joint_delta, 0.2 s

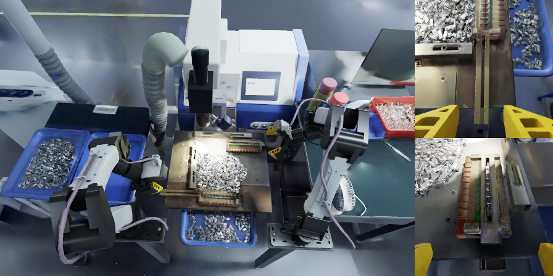R joints -12 125 76 -59 -57 -111, 352 -212 43, 2 86 -51, 100 -2 0, 89. L joints 11 65 36 -72 41 105, 136 195 106, 0 -67 -74, -100 1 0, 36. Camera -187 22 871, 55 2 -83, 4 -100 0

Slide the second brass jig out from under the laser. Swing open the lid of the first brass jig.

R500500500500500500501 L491504484532443478507
